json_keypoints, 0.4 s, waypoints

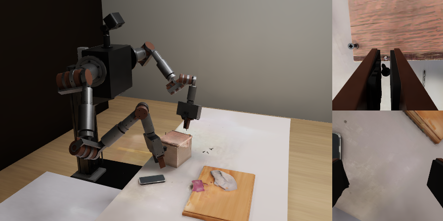R 459 -438 183, 28 3 -96, 63 -76 16, 72. L 463 1 196, -8 -25 -97, -96 28 0, 7. Camera 940 -1679 936, -32 88 -34, 94 34 0
{"right": {"points": [425.3, -441.3, 298.0, 430.3, -403.0, 175.4, 487.9, -472.9, 190.3]}, "left": {"points": [472.6, 31.0, 311.8, 450.5, 5.2, 196.0, 476.2, -2.4, 195.9]}}

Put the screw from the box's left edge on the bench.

{"right": {"points": [425.1, -440.8, 297.6, 430.0, -402.6, 175.0, 487.6, -472.4, 189.9]}, "left": {"points": [472.3, 30.7, 314.7, 453.8, 3.4, 198.9, 472.9, -2.4, 198.9]}}
